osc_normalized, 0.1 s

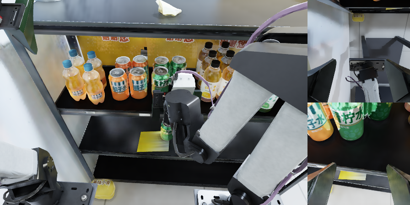R 287 -68 354, 96 12 -23, 11 -99 -4, 87. L 190 278 608, 46 0 -89, 1 -100 0, 87. Camera -139 -32 790, 71 4 -71, 6 -100 0

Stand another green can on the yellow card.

[0.050, 0.013, 0.004, 0.006, 0.000, 0.013, -0.99, 0.000, 0.000, 0.000, 0.000, 0.000, 0.000, -1.00]
